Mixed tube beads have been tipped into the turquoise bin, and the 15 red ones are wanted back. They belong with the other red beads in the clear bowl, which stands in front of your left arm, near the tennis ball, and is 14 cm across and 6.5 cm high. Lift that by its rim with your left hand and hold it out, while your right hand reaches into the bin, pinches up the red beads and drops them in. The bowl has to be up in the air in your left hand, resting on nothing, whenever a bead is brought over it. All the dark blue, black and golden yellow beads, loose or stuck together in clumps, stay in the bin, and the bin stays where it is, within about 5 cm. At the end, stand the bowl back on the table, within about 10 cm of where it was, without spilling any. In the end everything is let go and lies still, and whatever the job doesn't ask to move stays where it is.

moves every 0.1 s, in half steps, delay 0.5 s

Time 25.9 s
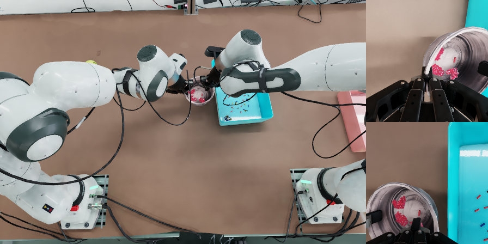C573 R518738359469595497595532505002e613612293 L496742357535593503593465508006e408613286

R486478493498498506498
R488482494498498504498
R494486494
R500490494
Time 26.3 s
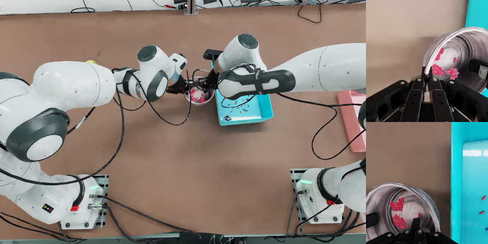C573 R517741359468595497595532505002e611614295 L496742357535593503593465508006e408613286

R504492494
R506494496
R506496498
R506498498
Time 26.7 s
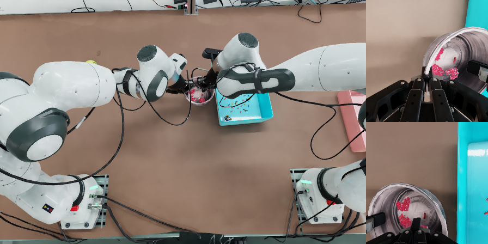C573 R514740359466594497594534504002e611614295 L496742357535593502593465508006e408613286

R506500498
R506502498
R506502498
R506502500
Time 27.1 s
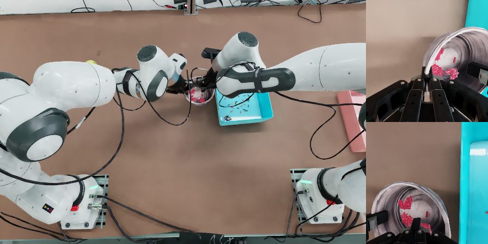C573 R514739358466594496594535505002e611614294 L496742357535593502593465508006e408613286

R506502500
R506502500
R504500500
hold
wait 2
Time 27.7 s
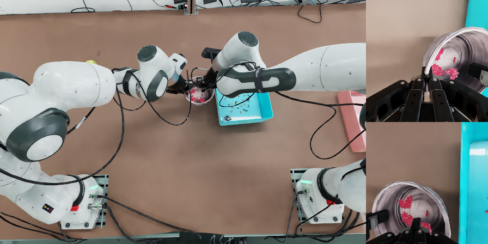C573 R514738358466594496594534505002e611613294 L496742357535593502593465508006e408613286

hold
hold
hold
R500500500500500502517
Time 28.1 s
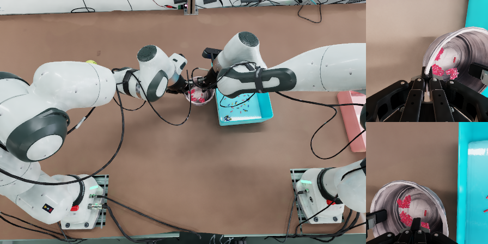C573 R515739358466594496594534505002e611613294 L496742357535593502593465508006e408613286

R500500500500500502517
R506486498500502500517
R514472495500504498505
R537444485496522492500
R561422472493542486500
R580416463489562476500
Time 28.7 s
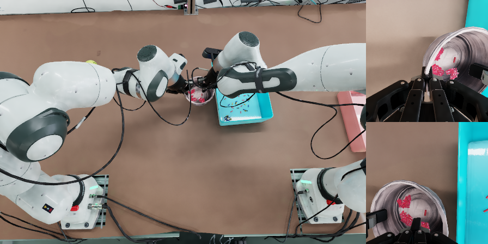C573 R515738358466594496594534505008e612613294 L496742357535593502593465508006e408613286

R592420456489574470500
R600442452491580466500
R602466454491584464500
R606504456491584464500
